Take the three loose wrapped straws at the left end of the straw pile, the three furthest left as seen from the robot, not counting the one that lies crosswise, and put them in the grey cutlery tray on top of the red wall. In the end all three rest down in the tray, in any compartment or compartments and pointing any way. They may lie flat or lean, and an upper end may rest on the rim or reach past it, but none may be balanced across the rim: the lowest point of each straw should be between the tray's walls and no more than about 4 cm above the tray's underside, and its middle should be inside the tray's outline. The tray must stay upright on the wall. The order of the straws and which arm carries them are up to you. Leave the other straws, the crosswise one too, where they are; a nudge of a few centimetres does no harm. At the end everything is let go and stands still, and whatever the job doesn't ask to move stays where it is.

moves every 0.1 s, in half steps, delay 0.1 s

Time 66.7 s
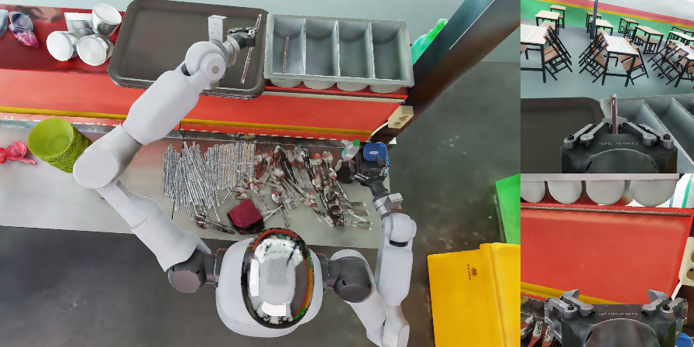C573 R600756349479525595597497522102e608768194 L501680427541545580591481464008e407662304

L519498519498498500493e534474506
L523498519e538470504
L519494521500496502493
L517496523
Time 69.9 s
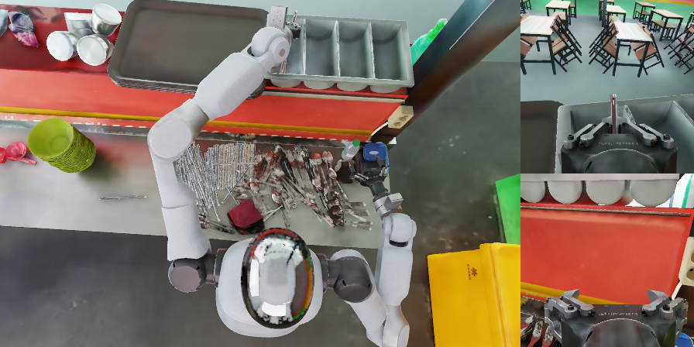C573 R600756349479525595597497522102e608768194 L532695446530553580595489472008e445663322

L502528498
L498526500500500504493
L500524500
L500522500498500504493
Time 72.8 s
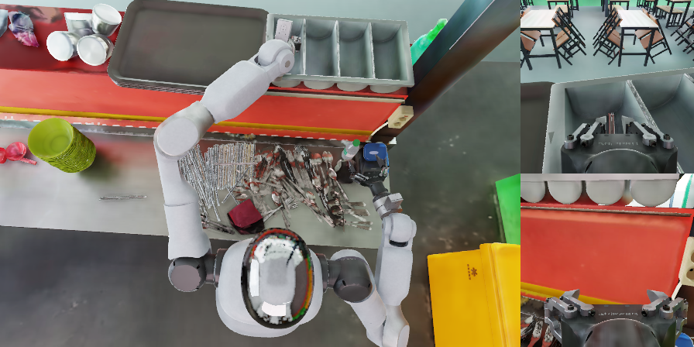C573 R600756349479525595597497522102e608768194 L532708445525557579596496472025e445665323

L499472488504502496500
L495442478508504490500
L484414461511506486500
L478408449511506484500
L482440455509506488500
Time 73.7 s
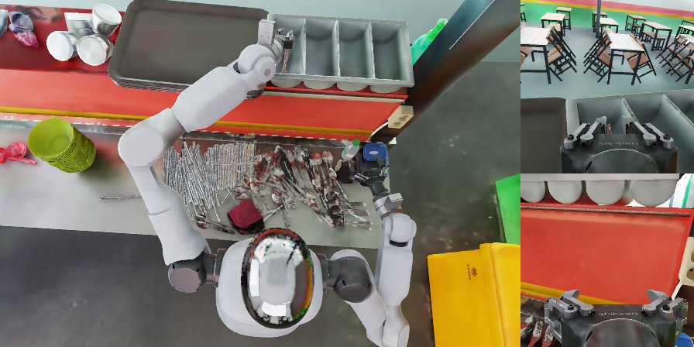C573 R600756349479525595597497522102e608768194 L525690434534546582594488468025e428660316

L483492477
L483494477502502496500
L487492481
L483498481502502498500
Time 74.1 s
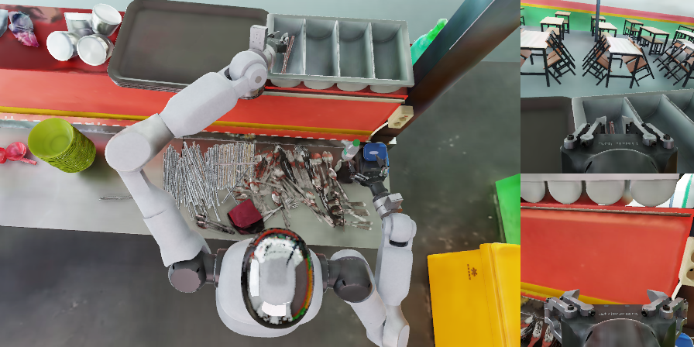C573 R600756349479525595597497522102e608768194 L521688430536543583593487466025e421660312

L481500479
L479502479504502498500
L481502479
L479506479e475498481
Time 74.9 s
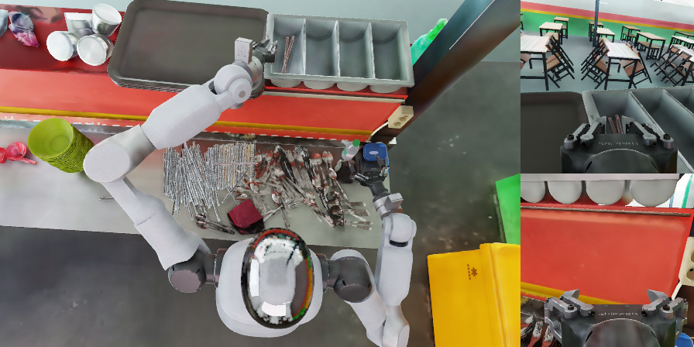C573 R600756349479525595597497522102e608768194 L512689422538540584593486465025e410661306

L481502479
L479504479502500498500
L479502479
L479506479502502500500
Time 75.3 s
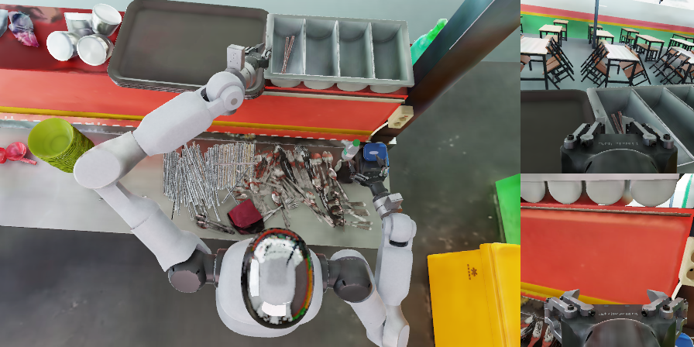C573 R600756349479525595597497522102e608768194 L509689419539538584592486464025e405663303

L479504479504502500500
L479506479
L481504479502500498500
L479502481
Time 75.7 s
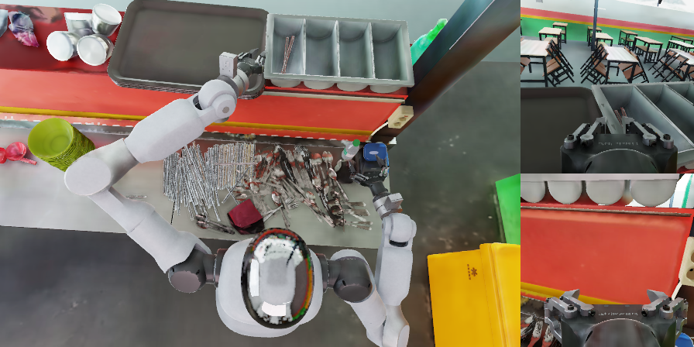C573 R600756349479525595597497522102e608768194 L504690415539537584592486463025e399665299

L479504481502502498500
L479504481
L479506479
L481504479502500500500
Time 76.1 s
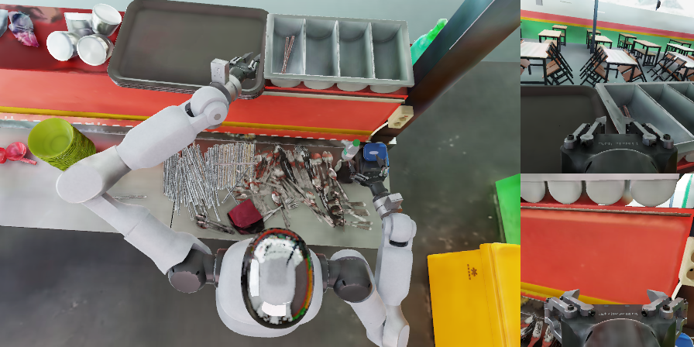C573 R600756349479525595597497522102e608768194 L500690411540535585591485462025e394668295

L479504479504500500500
L477504479
L479504479502502498500
L481502481
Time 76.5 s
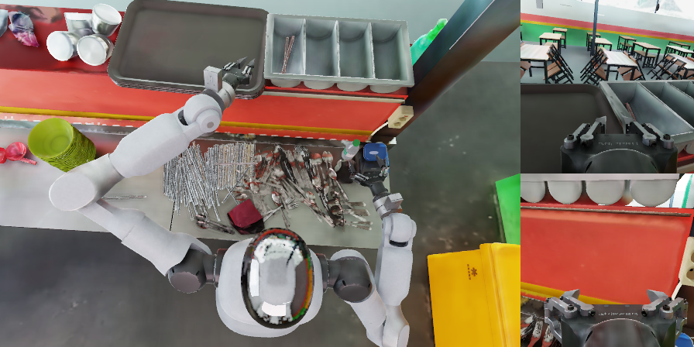C573 R600756349479525595597497522102e608768194 L495691407541533585591486462025e389671291

L481506481
L481504479502502498500
L479504479
L479506479502500498500
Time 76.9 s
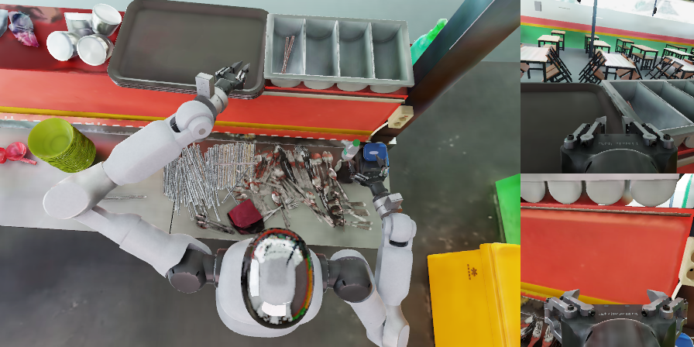C573 R600756349479525595597497522102e608768194 L490692403542532585591485461025e384675286

L481502479
L479506479502500500500
L479502481502502500500
L479506481
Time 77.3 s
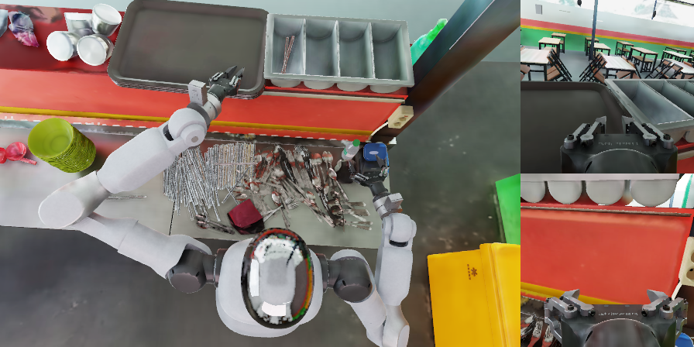C573 R600756349479525595597497522102e608768194 L486692399542530585591485460025e380679282

L479506481502500498500
L479508481
L481510481
L479506481
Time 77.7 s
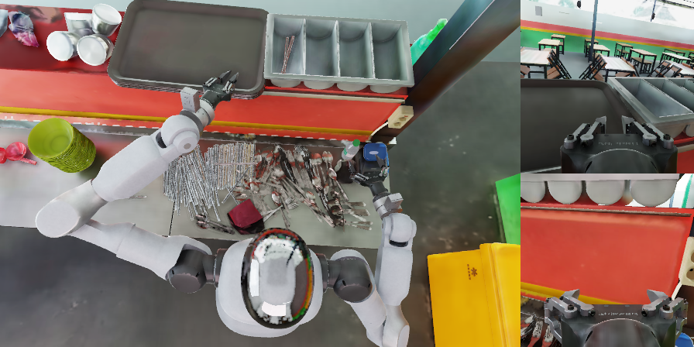C573 R600756349479525595597497522102e608768194 L482693396543529586590485460025e377684278

L479506481502502500500
L479506481
L481510481
L481508483502500498500
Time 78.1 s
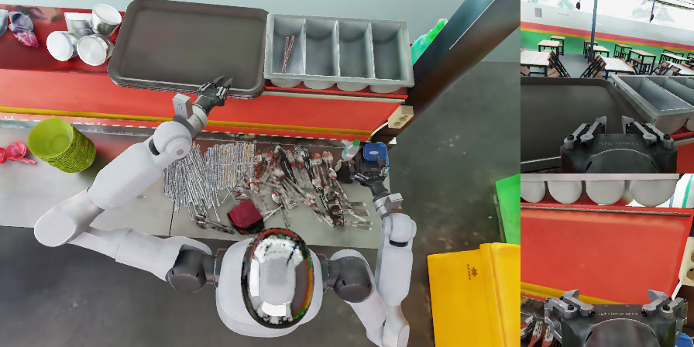C573 R600756349479525595597497522102e608768194 L477695392543528586590485460025e374689273

L479510483
L479514483
L481512483
L481512483
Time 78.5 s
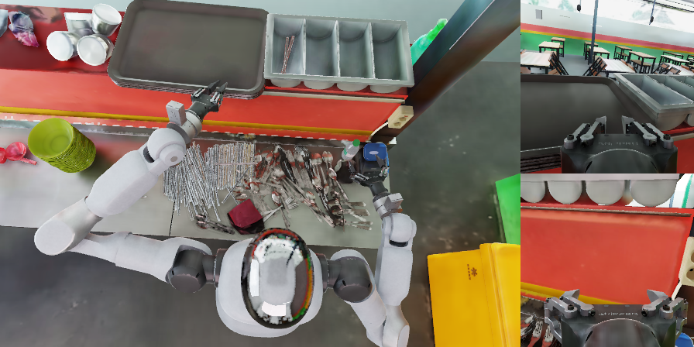C573 R600756349479525595597497522102e608768194 L472697389543527586590485460025e371696267

L479512483
L479512483
L481512485
L483512485500498502500
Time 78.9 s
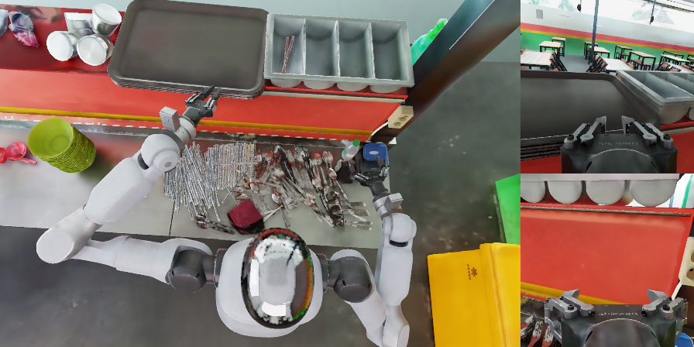C573 R600756349479525595597497522102e608768194 L469699386543527586590485460025e370701263

L481516487
L481516487
L479518487
L481518485498498500500
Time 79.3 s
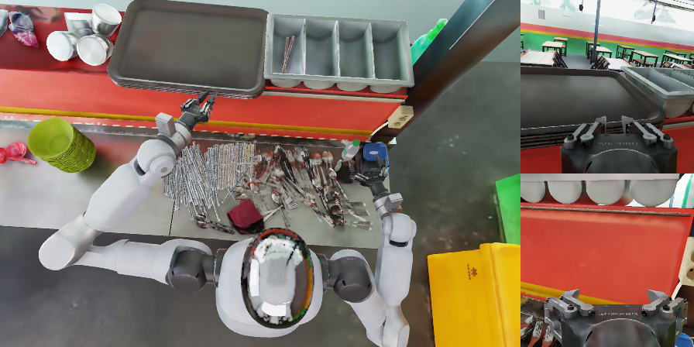C573 R600756349479525595597497522102e608768194 L464702383542527587591486460025e369707258

L481518485
L481516487
L480514489
L480518489498498502500
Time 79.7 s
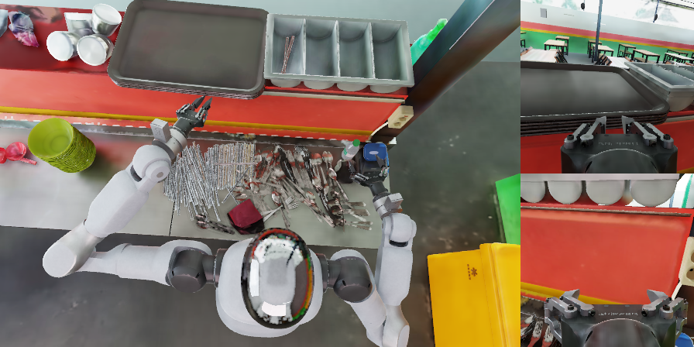C573 R600756349479525595597497522102e608768194 L460705381541528587591485461025e369713254

L482522489
L482520491
L480522491498498502500
L480524489
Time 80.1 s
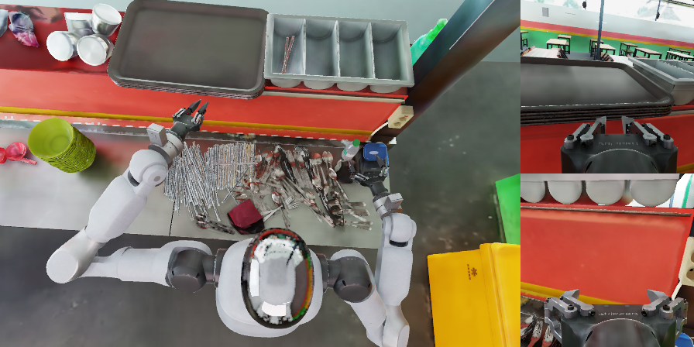C573 R600756349479525595597497522102e608768194 L456709379540529587592486463025e369717250

L482522489496498502500
L482522491
L482518493
L482522493498498502500
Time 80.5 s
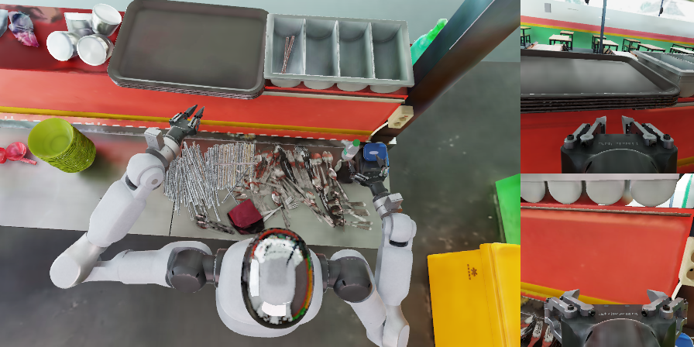C573 R600756349479525595597497522102e608768194 L452713377539531587592486464025e369721246

L482526493496496502500
L482526493496496502500e501498480
L482526493e501494478
L482524493498498502500
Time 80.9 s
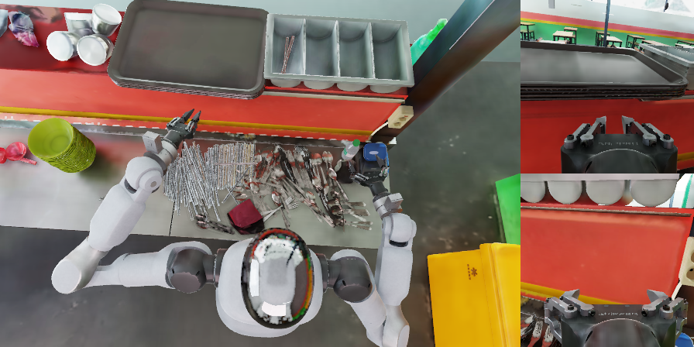C573 R600756349479525595597497522102e608768194 L449719376537533587593487466025e370724242

L482524495496498502500
L484524493496498504500
L482522495
L484524495496496502500e501490480
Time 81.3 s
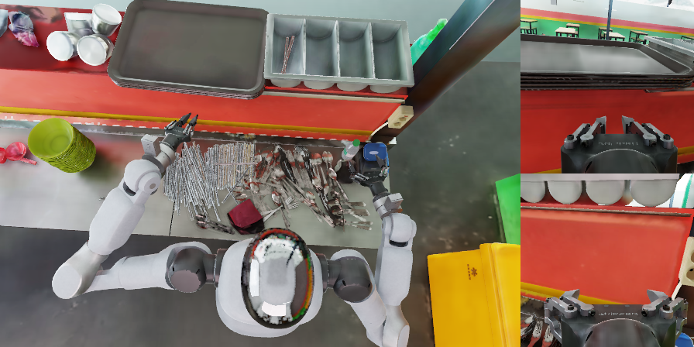C573 R600756349479525595597497522102e608768194 L445723374535536587594488468025e370724238

L484528495494496502500e499482482
L484524495
L484524497498498502500
L482526497496496502500
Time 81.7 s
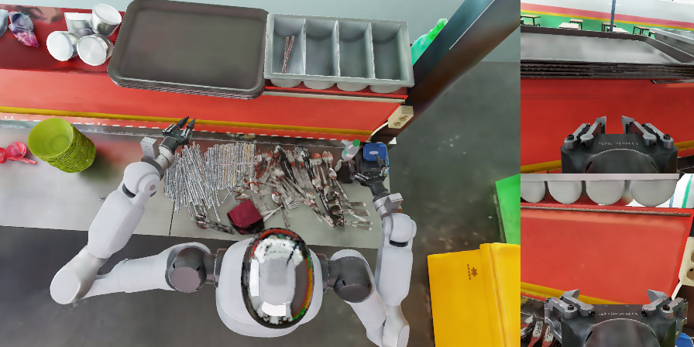C573 R600756349479525595597497522102e608768194 L442728374532539586595488470025e370723235

L484526497496496502500
L482528495496496502500e499480482
L484528495496498502500e499474482
L484524495496498504500
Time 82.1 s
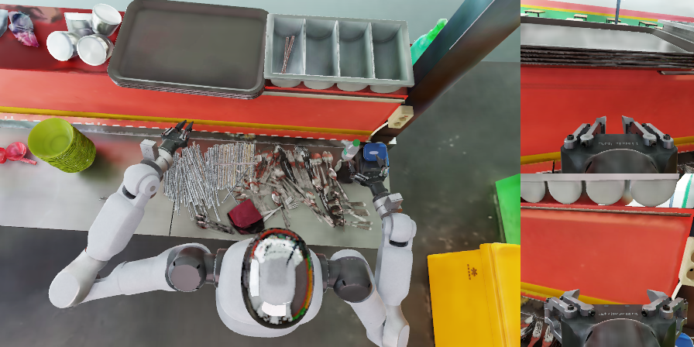C573 R600756349479525595597497522102e608768194 L439734373530541586595489472025e371722232

L482524497496496502500
L480526497496496502500
L480528497496496502500
L480526497496496502500e501476488
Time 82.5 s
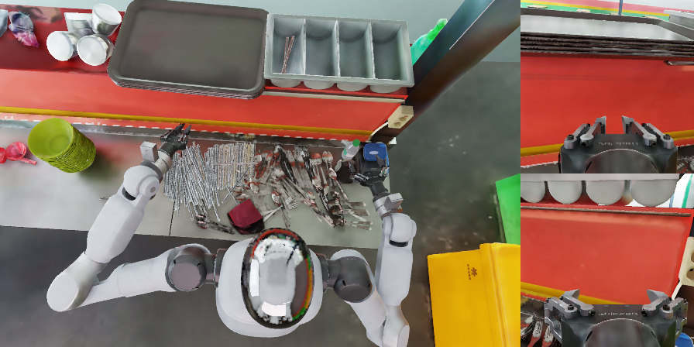C573 R600756349479525595597497522102e608768194 L436738372528544585596490474025e371720230

L480526497496496502500e499472488
L480526499496496502500
L480524499496496502500
L480526497
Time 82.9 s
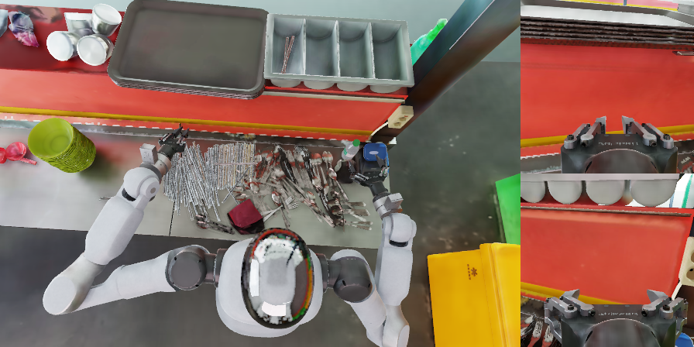C573 R600756349479525595597497522102e608768194 L433743371526546585597490476025e371717228

L480528497496498502500
L478528497494496502500e500474494
L480526497494496502500e498470494
L482524497
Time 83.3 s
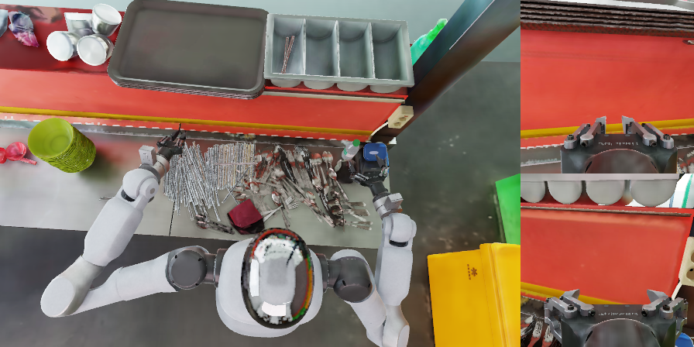C573 R600756349479525595597497522102e608768194 L430748370523549584597491478025e371715226

L482526497496496502500
L478528497496494502500
L482526497496496502500
L480526497
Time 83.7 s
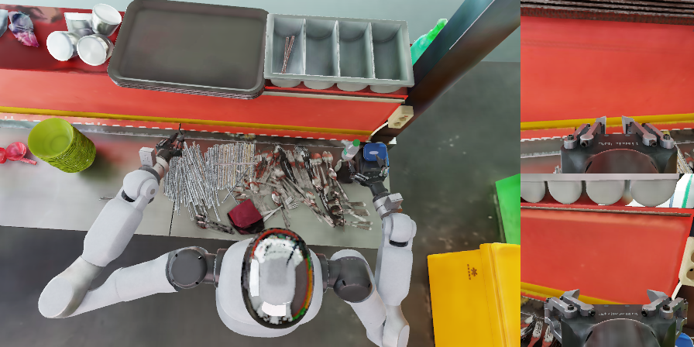C573 R600756349479525595597497522102e608768194 L427753370521552583598491480025e371713225

L478526497496496502500
L478528497494496502500
L480526497494496502500
L480528497496496502500
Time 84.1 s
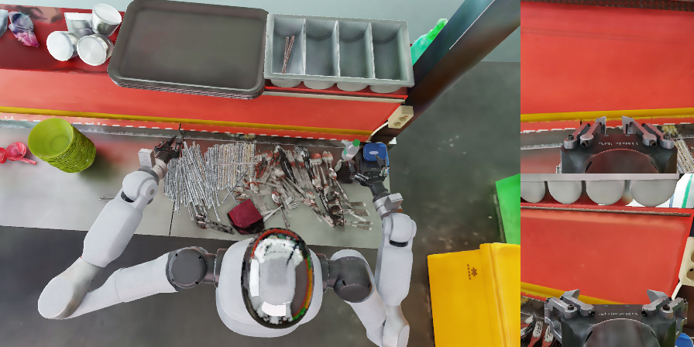C573 R600756349479525595597497522102e608768194 L424758369519554582598492483025e371712225

L480528497496496502500
L480528497496496502500
L480526497496496502500
L480526497496496502500
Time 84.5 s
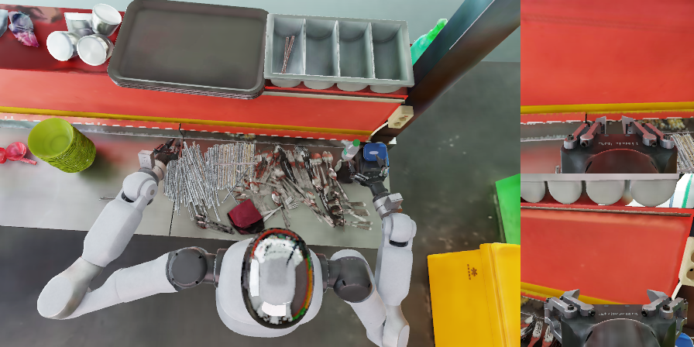C573 R600756349479525595597497522102e608768194 L421763368517556581599493485025e371712225

L478526497496496502500
L478528497496496502500
L478528497496496502500
L478528497494496502500
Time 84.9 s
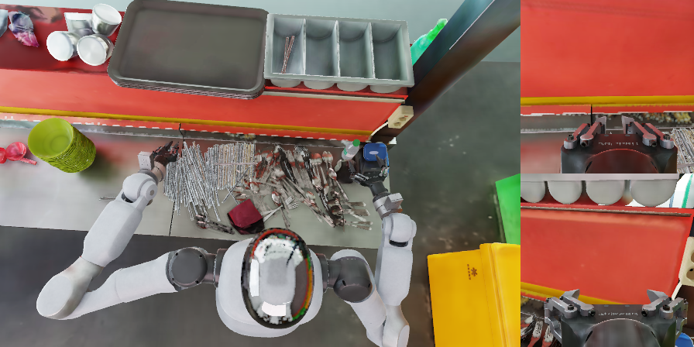C573 R600756349479525595597497522102e608768194 L418768368514559580599493487025e371711225

L480526497494496502500
L480528497496496502500
L480528495496496502500
L480526495496496502500e500510500
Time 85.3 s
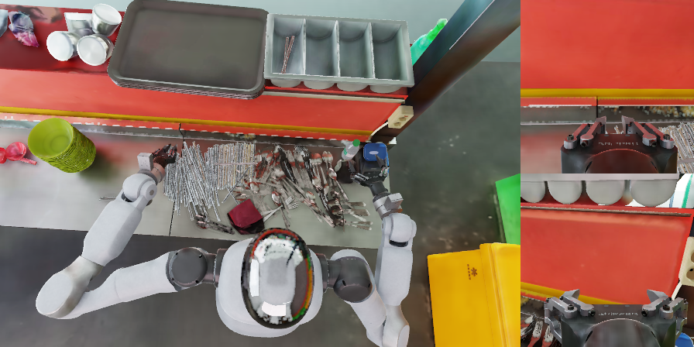C573 R600756349479525595597497522102e608768194 L414773367512561578599494489025e371711225

L480526497496496502500e500510500
L478526497496496502500
L478526497496496502500
L480526497496496502500
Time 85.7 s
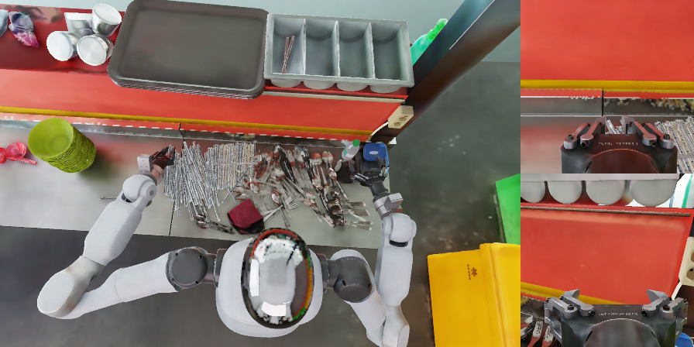C573 R600756349479525595597497522102e608768194 L411778366510564577600495492025e371711225

L480528497496496502500
L478526497496496502500
L478526497494496502500
L480526497496496502500
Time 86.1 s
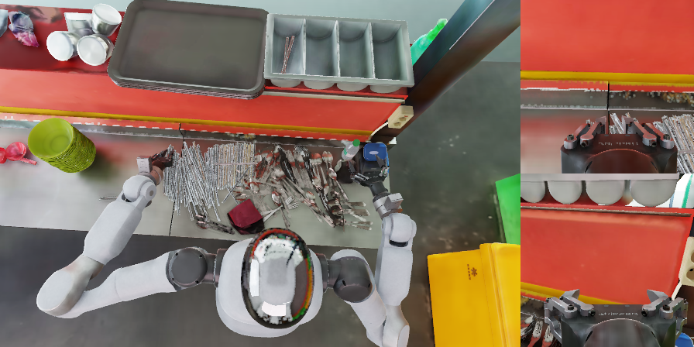C573 R600756349479525595597497522102e608768194 L408783365508566575600495494025e371711226

L480528497496496502500
L478528495494496502500
L478526497496496502500e500510504
L478528495496496502500e500510502
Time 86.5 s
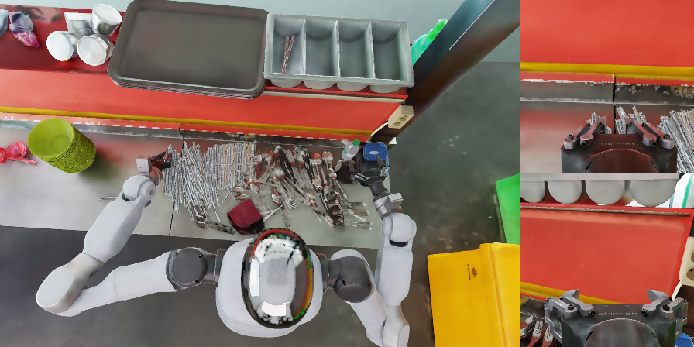C573 R600756349479525595597497522102e608768194 L405788365505568573600496496025e371711228

L478528495496496500500
L478526497496496502500
L480526497496496502500
L482526497494496502500
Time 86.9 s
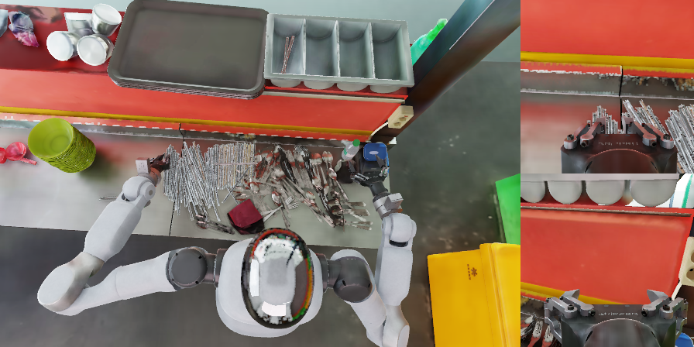C573 R600756349479525595597497522102e608768194 L402794364503570571600497499025e370711229

L478526497494496502500
L480526497
L478528495496496502500
L480528495494496502500
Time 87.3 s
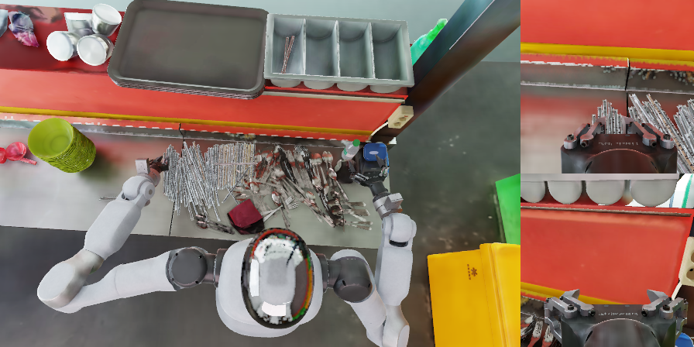C573 R600756349479525595597497522102e608768194 L398799363501573569600498501025e370711231

L480528495496496502500
L478528495496496502500
L478528495494496502500
L486514499e500510502
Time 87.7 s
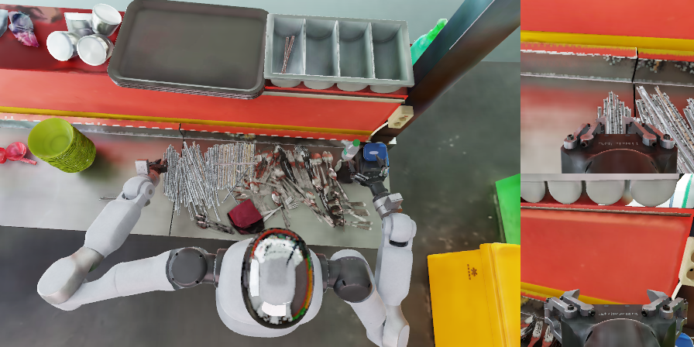C573 R600756349479525595597497522102e608768194 L396803362500574567600498503025e370711232

L486514497e500510498
L484516497498496500500
L482520497
L486518497498498500500
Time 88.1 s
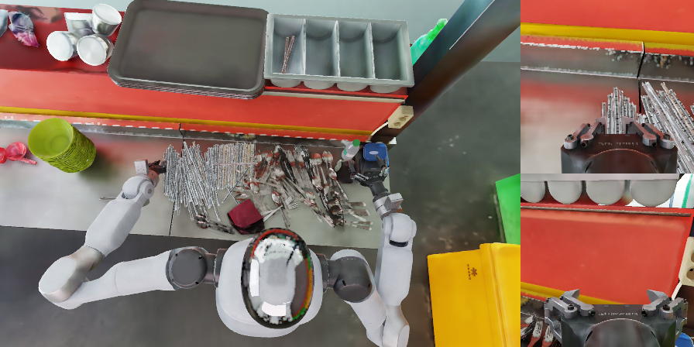C573 R600756349479525595597497522102e608768194 L394806362498576565600498504025e370712233

L486516495496498502500
L488514497
L490514498
L488514497498496500500
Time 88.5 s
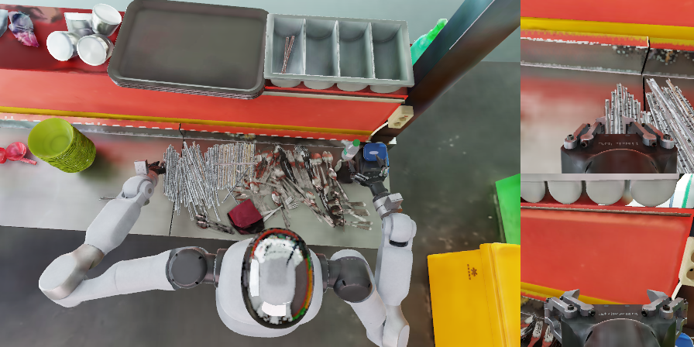C573 R600756349479525595597497522102e608768194 L392809361498577564600499505025e369711235

L488512497
L490510500
L490510498498498502500
L492510498
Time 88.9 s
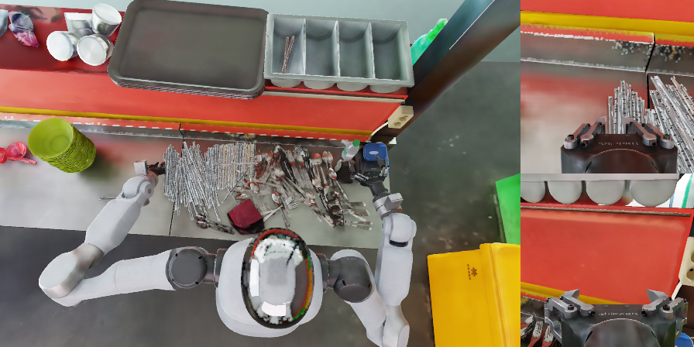C573 R600756349479525595597497522102e608768194 L390811361496577564600499507025e369711236

L492510498
L490512498498498500500
L490510500
L490510500
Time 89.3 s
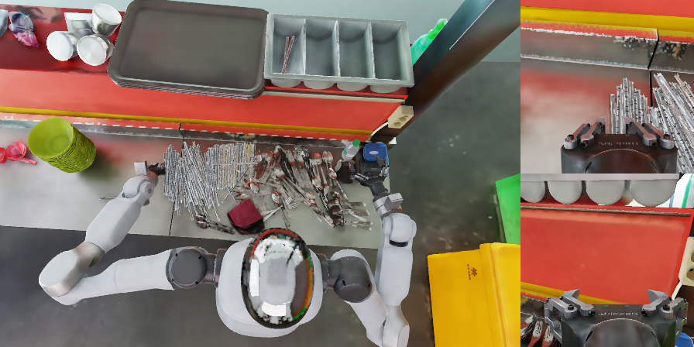C573 R600756349479525595597497522102e608768194 L390813361496578563600499507025e369711237

L490510498498498500500
L490510498
L492508498
L494506498
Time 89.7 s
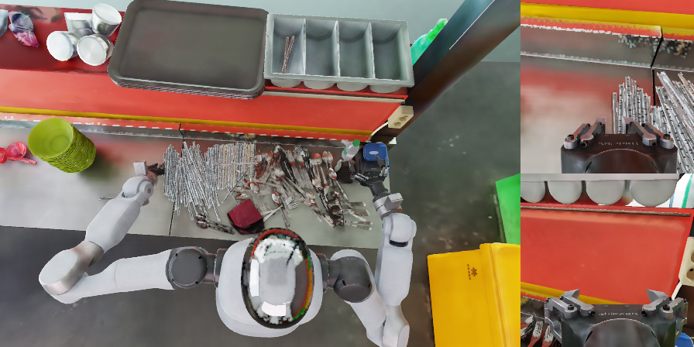C573 R600756349479525595597497522102e608768194 L389814361496578562600499508025e369711237

L496502500
hold
hold
hold
hold
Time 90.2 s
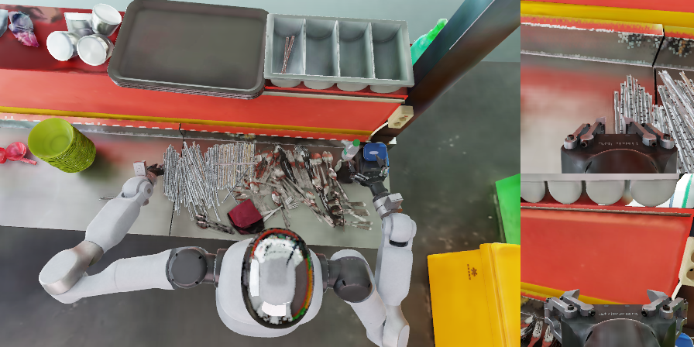C573 R600756349479525595597497522102e608768194 L388814360495578562600499508025e369711238

hold
L500508506498500500500
L499514514
L497518516
L496512506
L496512504
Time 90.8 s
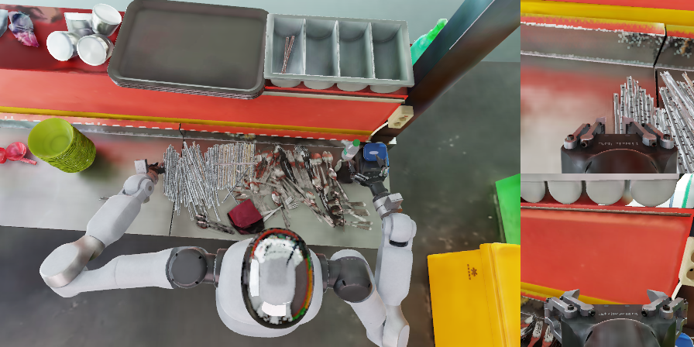C573 R600756349479525595597497522102e608768194 L388817363496579562600499508025e368710242

L498512508
L498514510
L498514508500498500500
L498512506
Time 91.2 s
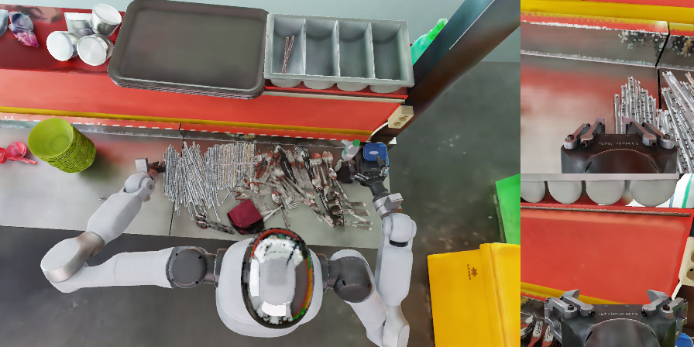C573 R600756349479525595597497522102e608768194 L388819365496579562600499508025e368710245

L498510506
L498510506
L498510504
L500510504
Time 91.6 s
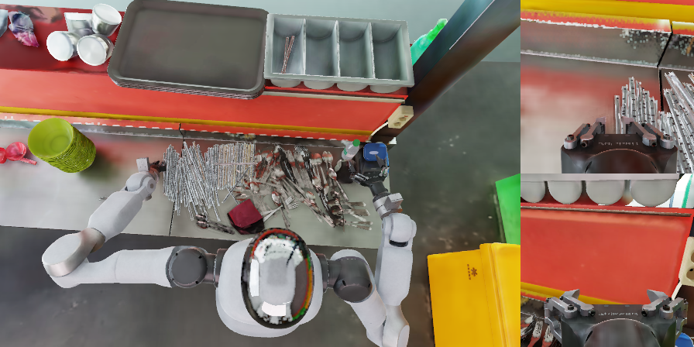C573 R600756349479525595597497522102e608768194 L388821367495579562600499509025e368709249

L502508506
L502508504
L498506502
L498506502
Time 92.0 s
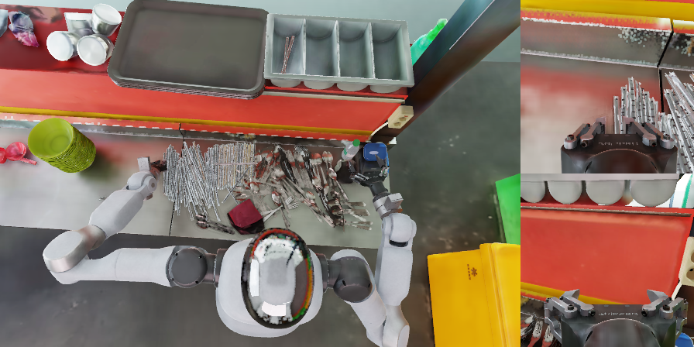C573 R600756349479525595597497522102e608768194 L388822368495579562600499509025e368709251

L498508504
L500510504
L498508504
L496506504
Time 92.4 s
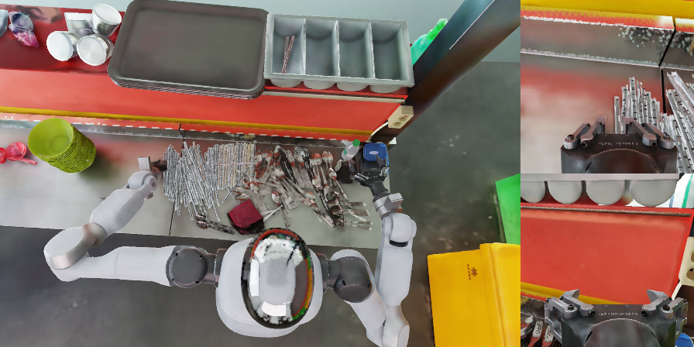C573 R600756349479525595597497522102e608768194 L388823369495579562600499509025e368709253

L494506504
L496504500500498500475
L498502498500500500475
L500502498498500500485
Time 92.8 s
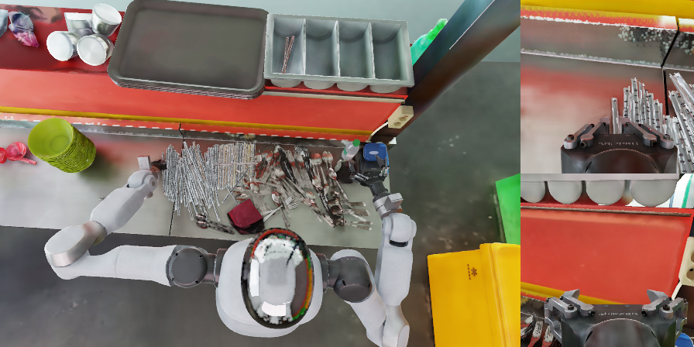C573 R600756349479525595597497522102e608768194 L387824369495578562600499509008e368709254

L500502498498500500493
L500502498500500500493
L500502498500500500493
hold
